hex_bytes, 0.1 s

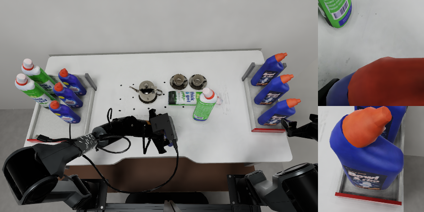R 474 655 237, -8 70 71, 99 -1 13, 99. L 17 713 213, 61 78 15, 23 0 -97, 66. Camera 862, -3 91 41, 100 3 0

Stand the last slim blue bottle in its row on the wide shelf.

80080080080080080000180B8017EC80780A807BF2
